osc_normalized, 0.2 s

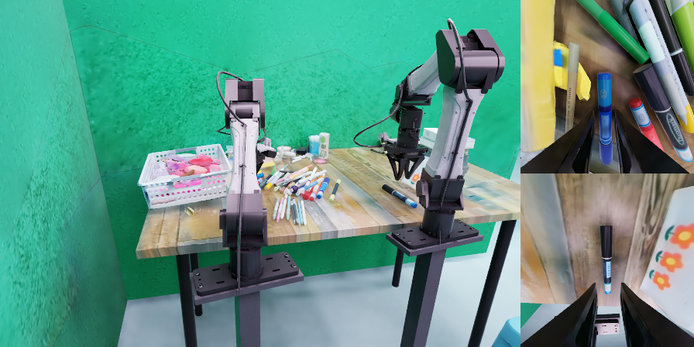R 220 -312 76, -1 1 -100, -6 -100 -1, 33. L 506 73 19, 16 -8 -98, -94 -33 -13, 29. Camera -524 371 421, 89 -29 -35, -31 -95 -1

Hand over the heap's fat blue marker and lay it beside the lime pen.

[0.000, 0.000, 0.000, 0.000, 0.000, 0.000, 0.33, 0.000, 0.000, 0.000, 0.000, 0.000, 0.000, 1.00]
